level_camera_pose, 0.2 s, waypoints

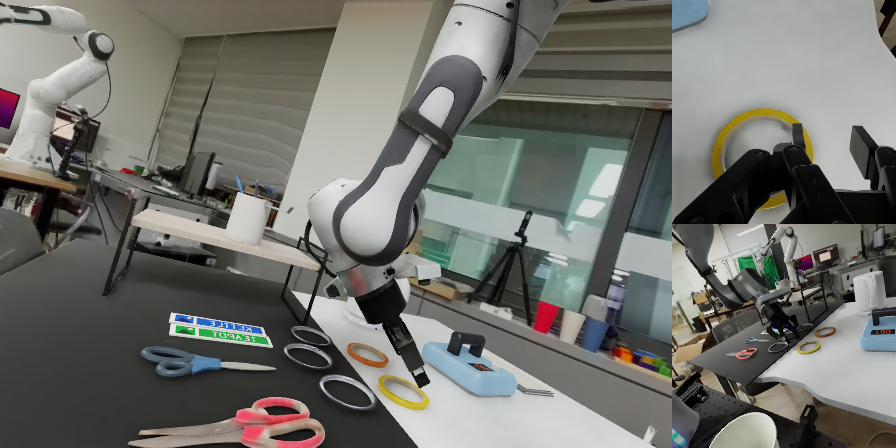R 208 198 558, 71 71 5, 6 2 -100, 40. Camera 264, 0 0 100, 95 -30 0
R552550390571571505506502400040

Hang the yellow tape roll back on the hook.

R554550392570571505507500400040
